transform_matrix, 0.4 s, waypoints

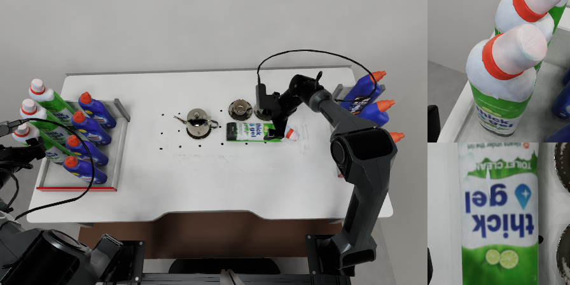R 404 -157 78, -1 35 -94, 100 -4 -3, 92. L 269 527 254, 72 25 -64, 33 -94 1, 91. Camera -11 7 862, 41 2 -91, -2 -100 -3
right matrix: 0.052 0.999 -0.010 0.404 0.935 -0.045 0.352 -0.157 0.351 -0.028 -0.936 0.078; gripper: 0.092
left matrix: 0.604 0.334 0.723 0.269 0.222 -0.943 0.249 0.527 0.765 0.010 -0.644 0.254; gripper: 0.091

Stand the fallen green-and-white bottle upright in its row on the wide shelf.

right matrix: 0.040 0.999 0.004 0.404 0.938 -0.039 0.344 -0.137 0.344 -0.010 -0.939 0.029
left matrix: 0.611 0.333 0.718 0.269 0.226 -0.943 0.244 0.527 0.759 0.013 -0.651 0.254; gripper: 0.092
